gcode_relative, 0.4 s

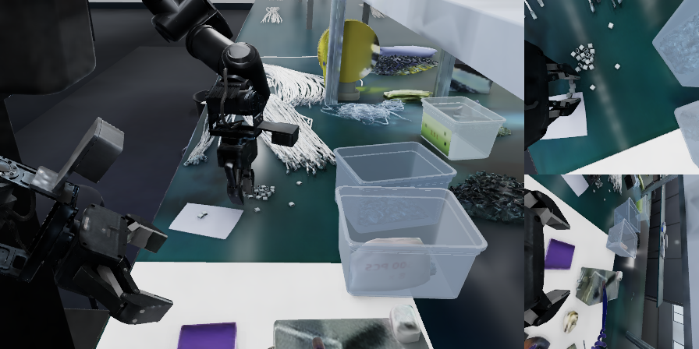R 251 -323 168, 77 23 -59, 27 -96 -2, 107. L 293 99 37, 7 -1 -100, -34 -94 -1, 40. Camera 366 -705 507, -3 88 -46, 100 4 0

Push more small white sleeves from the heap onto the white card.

T2 G91 G1 X-29.0 Y-22.4 Z-5.0 A0.0 B0.0 C0.0 S0.0
